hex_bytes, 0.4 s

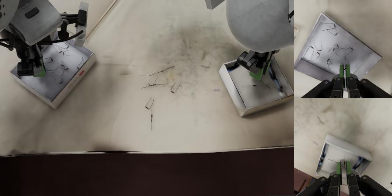R 199 645 320, 6 98 -17, 71 8 70, 12. L -223 659 331, -3 99 -14, 5 -14 -99, 6. Camera 689, -2 93 38, 100 2 0

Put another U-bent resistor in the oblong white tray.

800800800800800800DCC7F8801802800800800FFD
